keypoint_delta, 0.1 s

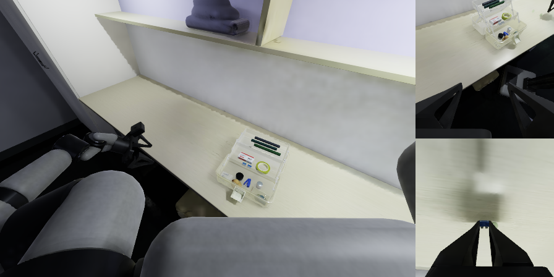R 572 633 75, 1 100 -1, -86 1 51, 17. L -231 483 401, 71 67 21, 32 -4 -95, 90. Base. Camera 683, 0 71 71, 100 0 0

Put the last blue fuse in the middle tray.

R474496518490501503503500495 L500500500500500500500500500 B500500500
